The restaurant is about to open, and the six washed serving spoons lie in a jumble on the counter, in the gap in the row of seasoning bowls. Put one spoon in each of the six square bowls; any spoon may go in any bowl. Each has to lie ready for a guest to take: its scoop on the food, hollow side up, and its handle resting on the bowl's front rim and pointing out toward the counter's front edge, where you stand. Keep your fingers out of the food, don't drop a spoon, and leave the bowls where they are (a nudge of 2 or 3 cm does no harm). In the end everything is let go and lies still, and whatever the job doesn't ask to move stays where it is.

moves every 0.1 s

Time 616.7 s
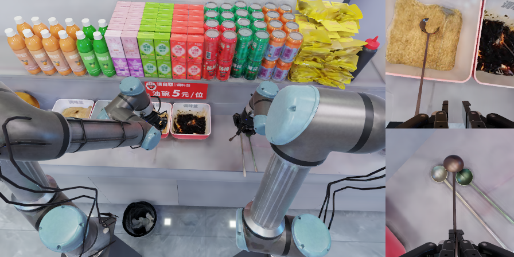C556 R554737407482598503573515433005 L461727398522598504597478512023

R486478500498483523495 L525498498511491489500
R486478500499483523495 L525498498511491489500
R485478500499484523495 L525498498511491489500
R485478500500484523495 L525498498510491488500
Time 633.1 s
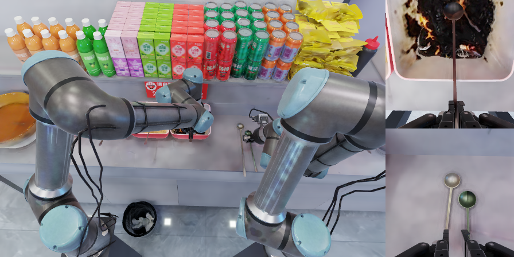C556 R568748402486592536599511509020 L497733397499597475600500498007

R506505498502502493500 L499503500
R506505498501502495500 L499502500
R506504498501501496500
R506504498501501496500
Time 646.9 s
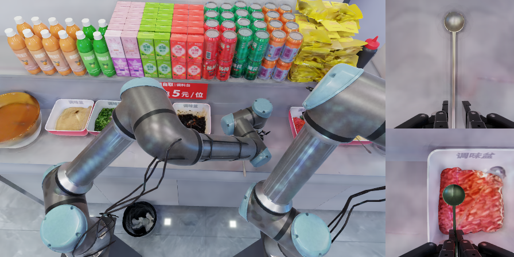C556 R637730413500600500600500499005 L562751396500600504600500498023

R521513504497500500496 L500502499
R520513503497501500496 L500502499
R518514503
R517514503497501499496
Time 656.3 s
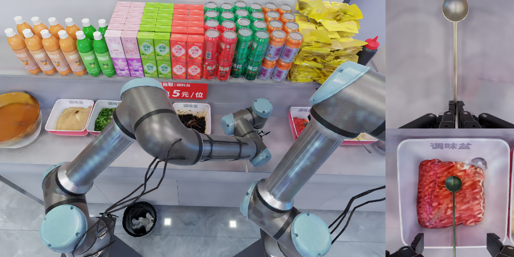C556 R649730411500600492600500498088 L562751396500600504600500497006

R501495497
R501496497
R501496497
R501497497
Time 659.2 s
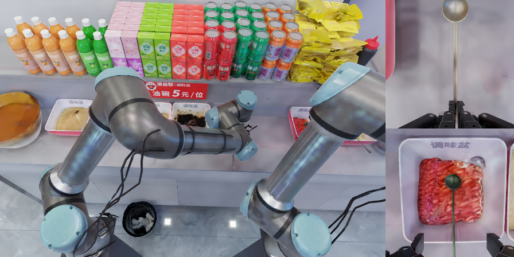C556 R649728410500600492600499498088 L545742396500600502600500497006

L478485501498500500494
L478485501
L478485501
L478485500
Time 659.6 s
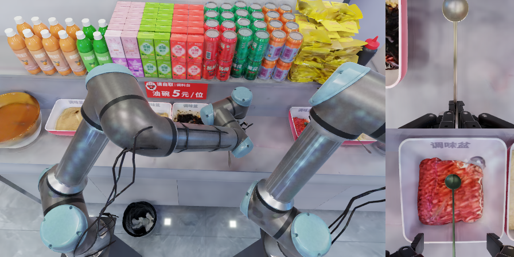C556 R649728410500600492600499498088 L540739397500600500600500497006

L478485500
L478485500499500499494
L478485501
L477485501
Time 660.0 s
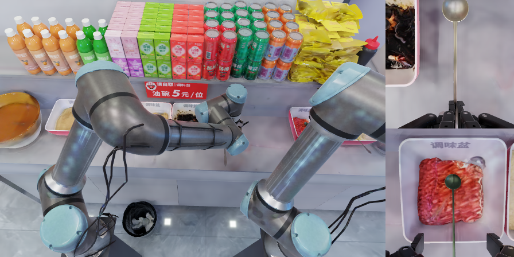C556 R649728410500600492600499498088 L535736397500600500600500497006

L478485501499500500494
L478485501
L478485500499500500494
L478486500
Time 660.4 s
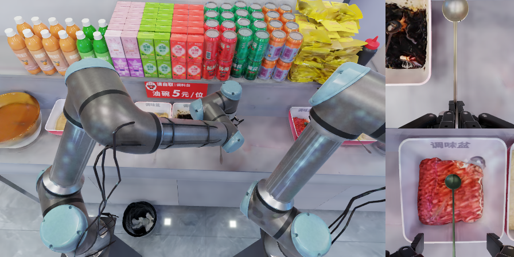C556 R649728410500600492600499498088 L530733397500600499600500497006

L478486500498500500494
L478486500
L477485501
L477485501
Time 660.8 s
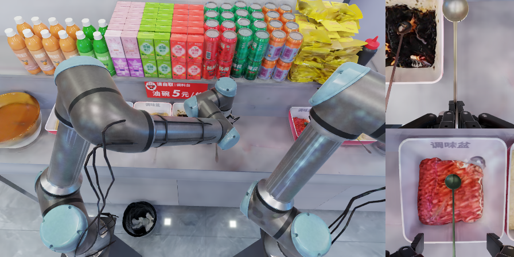C556 R649728410500600492600499498088 L525730397500600497600500497006

L478486501
L478486500499499499494
L477487500
L477488500
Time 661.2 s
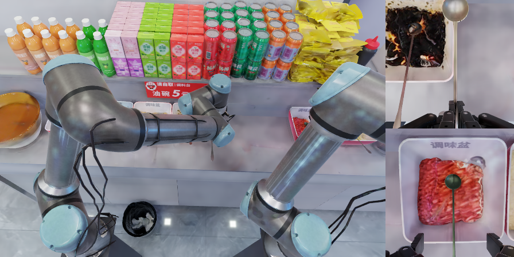C556 R649728410500600492600499498088 L520727397500600497600500497006

L476488500499500500494
L476489500
L476489500
L476489500499500500494
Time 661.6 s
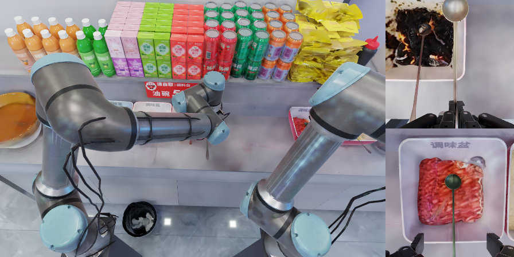C556 R649728410500600492600499498088 L514725398500600496600500497006

L477489501
L476490501
L476490501498500500494
L475491500
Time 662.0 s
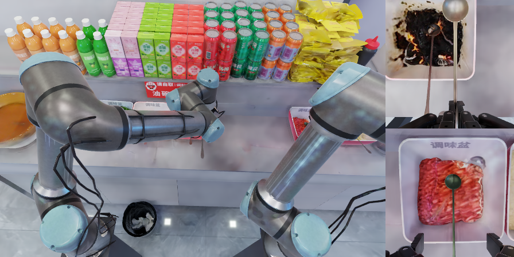C556 R649728410500600492600499498088 L509723398500600495600500497006

L475492500
L475492500
L475493500
L475493500499500499494
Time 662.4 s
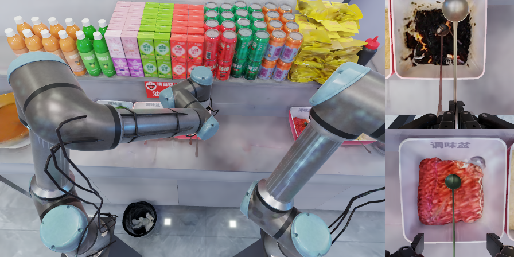C556 R649728410500600492600499498088 L503721398500600494600500497006

L475493500
L475494500
L475495500499500500494
L475496500
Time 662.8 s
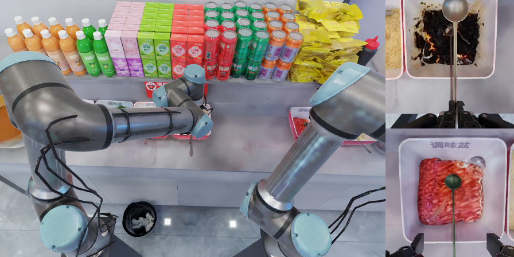C556 R649728410500600492600499498088 L497720398500600493600500497006

L474497500
L474497500499500500494
L474497500
L474497500498500500494
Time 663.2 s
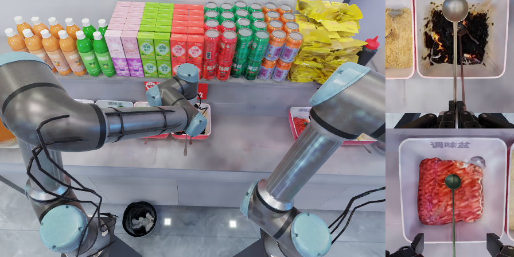C556 R649728410500600492600499498088 L491720398500600492600500497006

L475497500
L475497500
L475498500
L474498500
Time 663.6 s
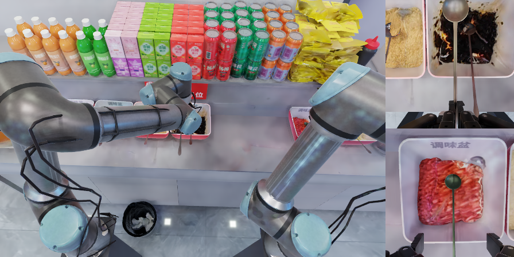C556 R649728410500600492600499498088 L486719399499600491600500497006

L474498500499499500494
L474498500
L474498501
L474498500499500499494
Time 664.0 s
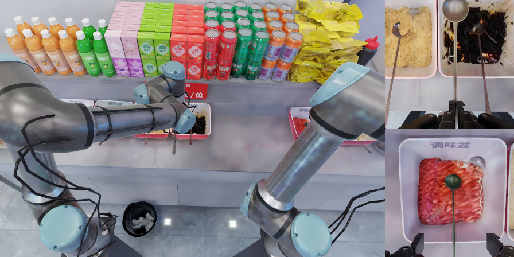C556 R649728410500600492600499498088 L479719399499600490600500498006

L475499500
L475499500499500499494
L475499500
L475498501499500500494
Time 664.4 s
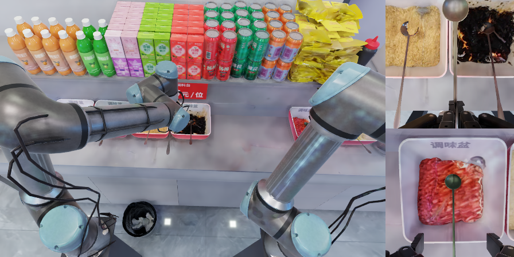C556 R649728410500600492600499498088 L474719399500599489600500498006

L475498500
L474498500
L474498500498500500494
L474499500
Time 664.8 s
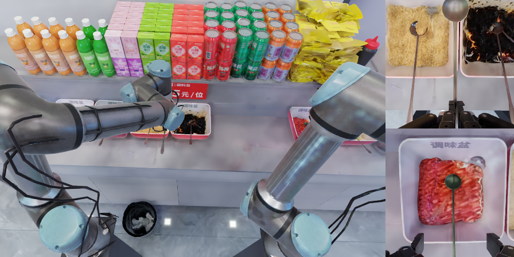C556 R649728410500600492600499498088 L468719399500599488600500497006

L475499500
L475499500
L475499500
L474498500
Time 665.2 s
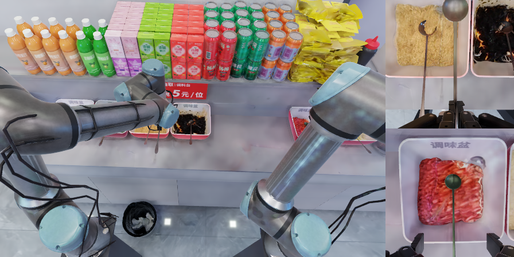C556 R649728410500600492600499498088 L462719400500599487600500497006

L474498500499500500494
L474498500
L474499500
L474499500499500500494
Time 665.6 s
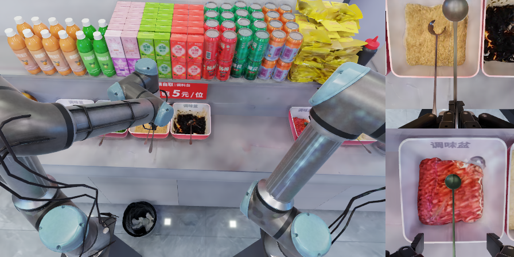C556 R649728410500600492600499498088 L456719400500599487600500497006

L475499500
L474499500499500500494
L474499500
L474499499499500500494
